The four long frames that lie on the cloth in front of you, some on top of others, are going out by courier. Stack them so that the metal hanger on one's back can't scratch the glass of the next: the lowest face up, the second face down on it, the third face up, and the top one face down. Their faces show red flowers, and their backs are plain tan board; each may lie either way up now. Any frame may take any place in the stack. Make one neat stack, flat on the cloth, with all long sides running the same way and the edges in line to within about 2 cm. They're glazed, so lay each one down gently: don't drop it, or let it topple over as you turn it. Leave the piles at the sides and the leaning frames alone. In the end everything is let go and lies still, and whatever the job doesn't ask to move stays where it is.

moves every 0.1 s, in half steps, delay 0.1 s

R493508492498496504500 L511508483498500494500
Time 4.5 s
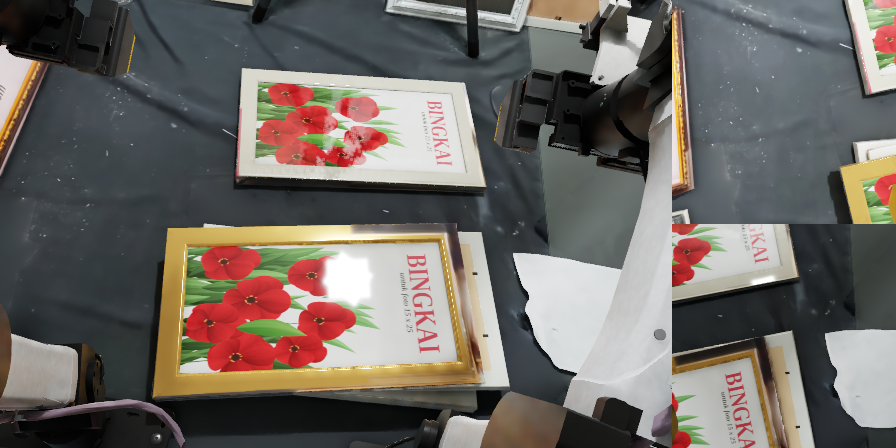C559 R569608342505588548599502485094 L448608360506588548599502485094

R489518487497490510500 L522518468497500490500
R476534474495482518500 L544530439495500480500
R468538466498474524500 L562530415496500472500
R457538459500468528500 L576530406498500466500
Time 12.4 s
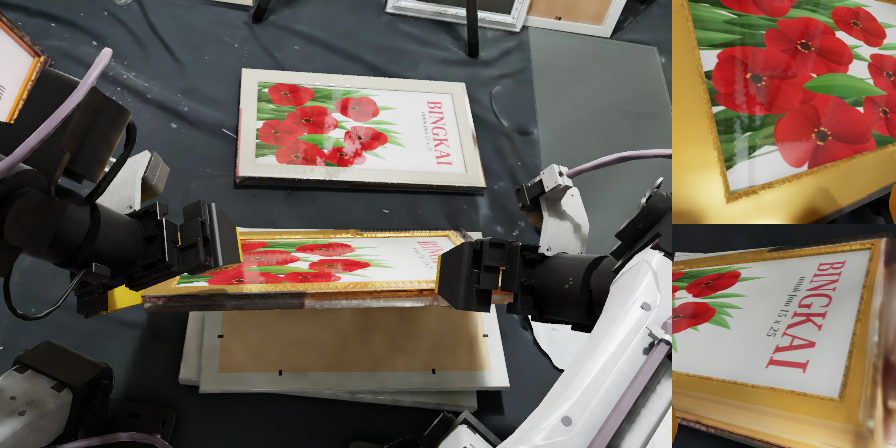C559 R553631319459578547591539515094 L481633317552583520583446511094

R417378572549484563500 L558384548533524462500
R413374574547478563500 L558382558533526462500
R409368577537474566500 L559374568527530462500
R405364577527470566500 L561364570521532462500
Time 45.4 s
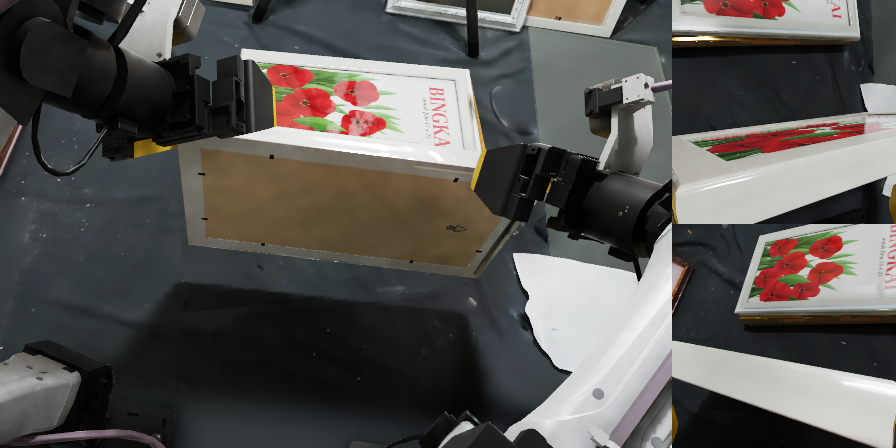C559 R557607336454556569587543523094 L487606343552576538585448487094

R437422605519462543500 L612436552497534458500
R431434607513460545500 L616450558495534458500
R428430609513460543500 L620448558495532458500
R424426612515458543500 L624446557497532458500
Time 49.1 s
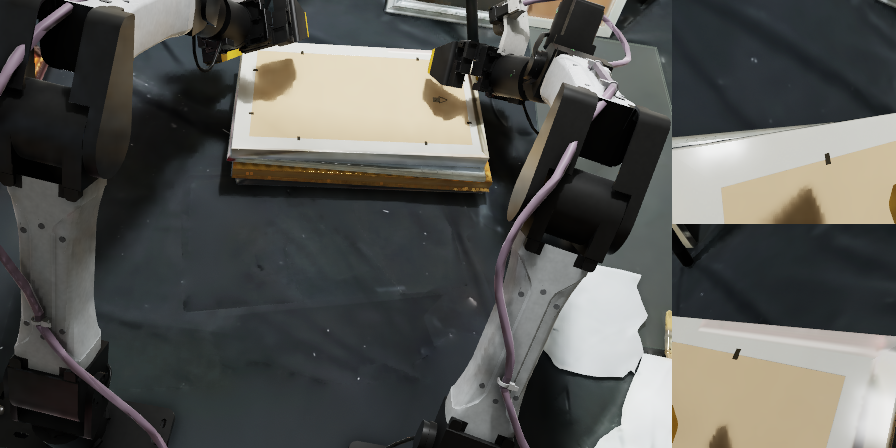C559 R564661419446553565583544533094 L495658422549570552585449488094

R359488460491460541500 L660488410487558463500
R400494469490474531500 L623498431488544473500
R442500478489486521500 L587508452491532483500
R463502483489492515500 L565512461491524487500
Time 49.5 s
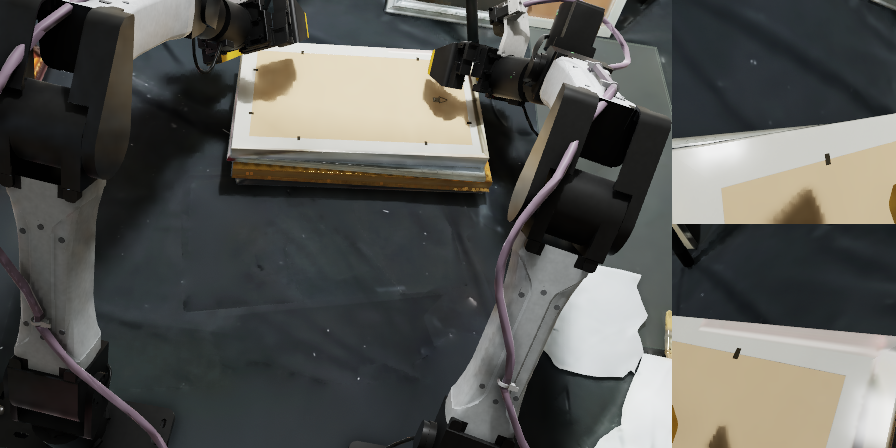C559 R564661419446553566583544533094 L495658422549570552585449488094

R481504487489498511500 L544516471491518491500
R502504494492504505500 L523520480492512497500
R524502502494510498500 L501524490492504501500
R542480501494514498500 L482500495492500501500
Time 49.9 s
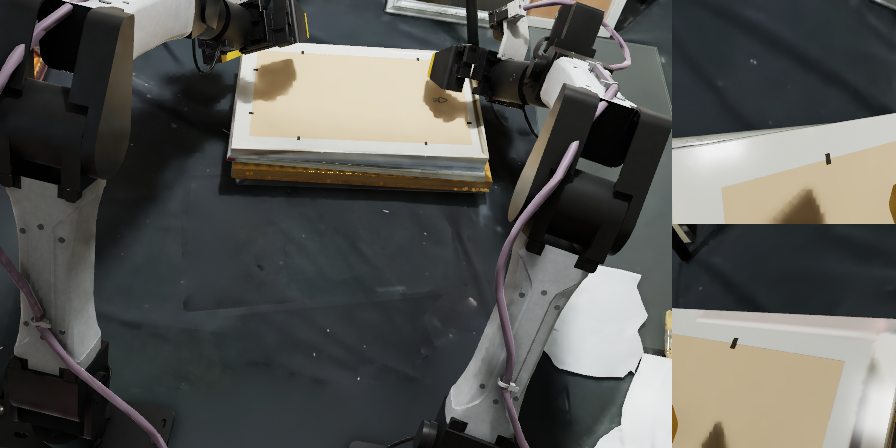C559 R565662418446555564583546531094 L495659421549570552585449488094

R552456500496516498500 L462474507494496498500
R550408504500514498500 L467424512
R537362511506510498500 L478370524508498495500
R519350519514506495500 L500358522514502495500
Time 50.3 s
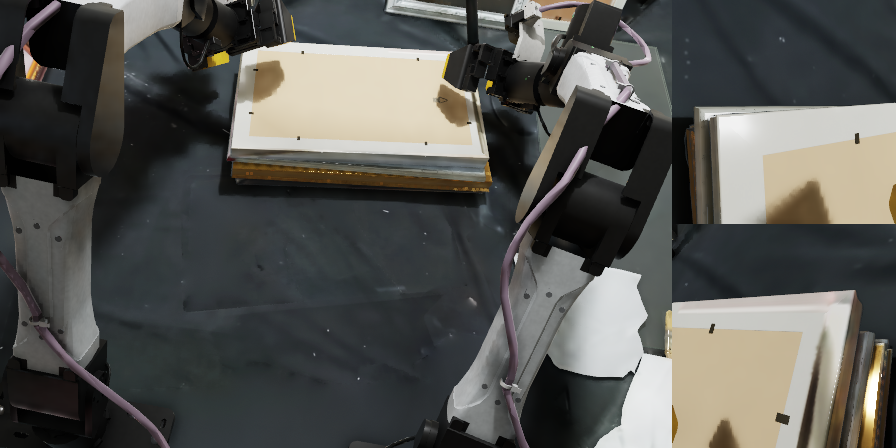C559 R571658415450560562585549521094 L489656420545576546587450497094

R509358517516504495500 L509366517516504495500
R505394510512502497500 L507402510514504495500
R503418508512502497500 L507428508514506495500
R502438506512502497500 L506448504512506495500
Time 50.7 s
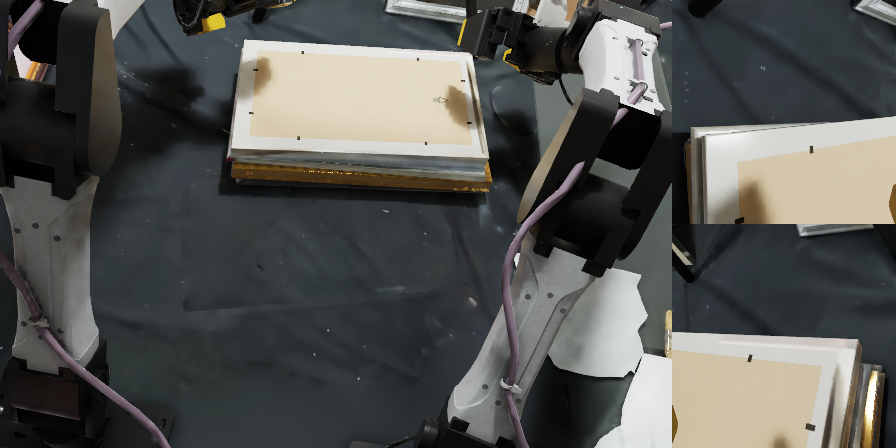C559 R572647417451559564585547522094 L489645422546575548586450496094

R500446502510502497500 L506450502512506495500
R500448502508502497500 L506450504512506495500
R500448502508502497500 L506450504512506495500
R500448504510502497500 L506452504510504495500
R500456502508502497500 L504462500508504497500
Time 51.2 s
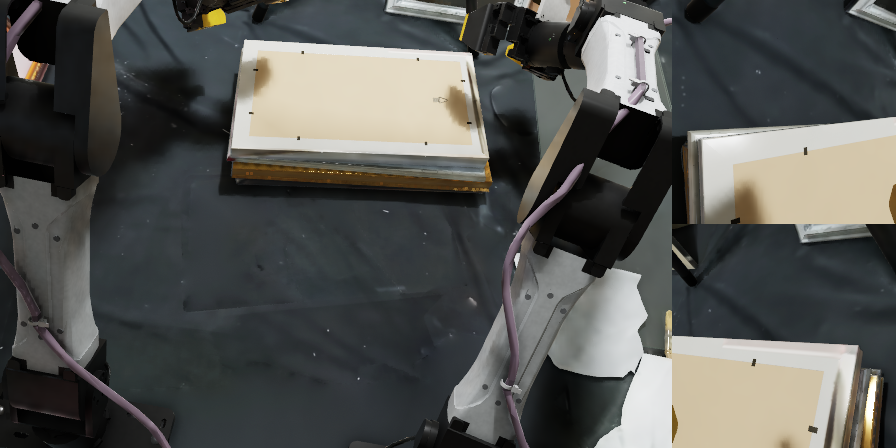C559 R572644418451558565586546523094 L490642422547573550586449494094

R500472502 L504478498
R500490502 L502496498
R500506502 L500506500
R500510500 L500508500
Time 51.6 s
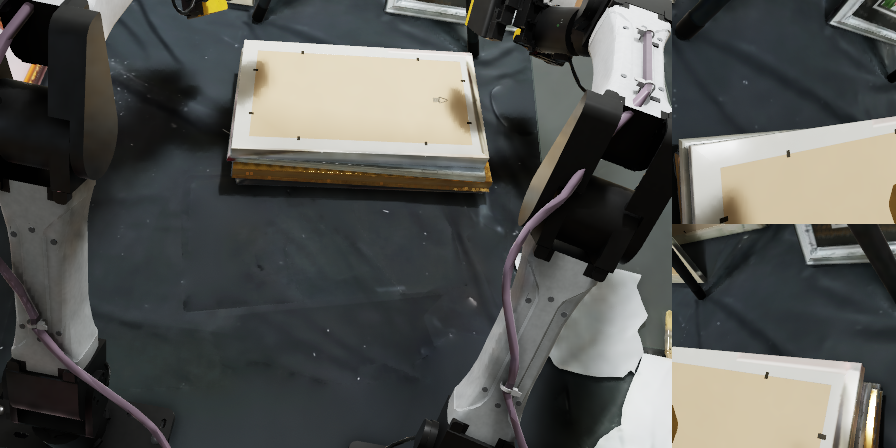C559 R573639418452556567586545524094 L490638422548571551585449491094

R498510500 L500508500
R498510500 L500506502
R498510500 L500506502
R500510500 L500506502
R500510500 L500508502
R500510500 L500508500
R500508500 L500508500
R500510500 L500508500
R500508500 L500508500
R500508500 L500508500
R500508500 L500508500
R500508500 L500508500
R500508500 L500508500
R498508500 L500508500
R498508500 L500508500
R500508500 L500508500
R500508500 L500508500
R500508500 L500506500
R500508500 L500506500
R500508500 L500506500
R500506500 L500506500
R500504500 L500506500
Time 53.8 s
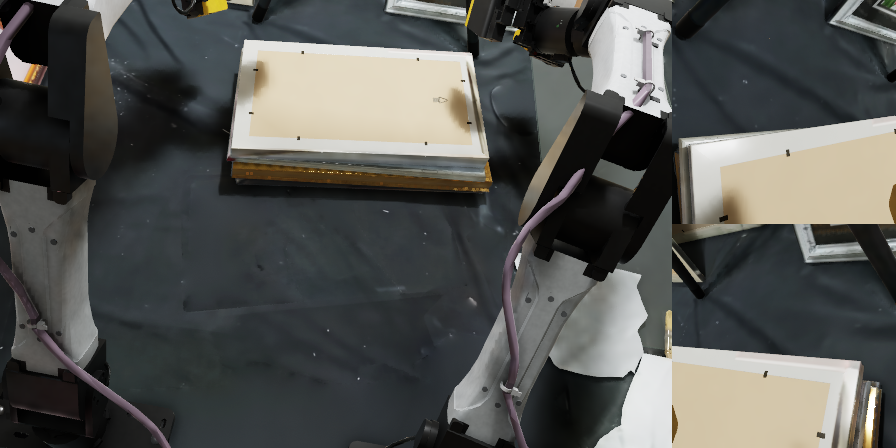C559 R573639418452557567586545523094 L490638422548571551585449491094

L500506500
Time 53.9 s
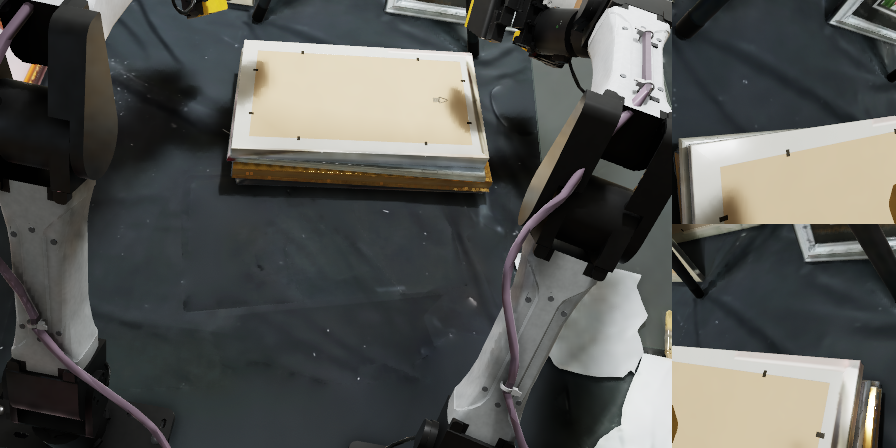C559 R573639418452557567586545523094 L490638422548571551585449491094

done
